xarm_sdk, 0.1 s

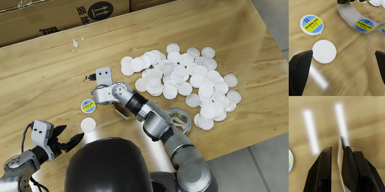R 346 10 42, 36 -5 -93, -12 -99 1, 15. L 229 145 114, 49 -67 -56, -59 -73 35, 71. Camera 65 -40 763, 32 -9 -94, -26 -97 0
right.set_servo_cartesian([345.7, 10.2, 42.0, 179.6, -21.4, -6.5])
right.set_gripper_position(159)
left.set_servo_cartesian([229.0, 145.3, 113.5, 148.3, -48.8, -14.4])
left.set_gripper_position(743)

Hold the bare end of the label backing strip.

right.set_servo_cartesian([345.8, 10.3, 41.4, 179.6, -21.4, -6.5])
right.set_gripper_position(85)
left.set_servo_cartesian([224.3, 77.1, 73.6, 137.6, -52.0, -9.0])
left.set_gripper_position(672)
